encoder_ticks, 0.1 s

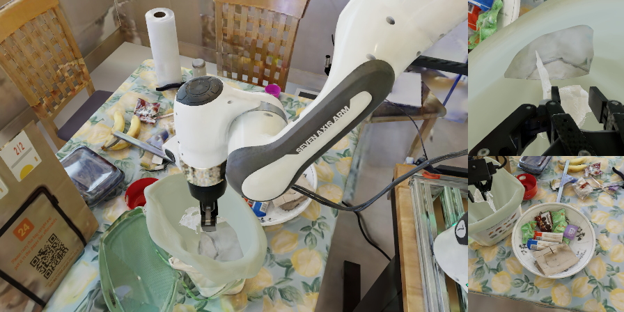R joints -15 19 22 -121 -8 139 -1, 573 79 217, -2 3 -100, -23 97 3, 37. Camera 441 465 902, 13 -63 -76, -98 -21 0
1882,2269,2300,676,1952,3626,2035,37

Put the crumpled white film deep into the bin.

1910,2324,2268,673,1897,3693,2087,28
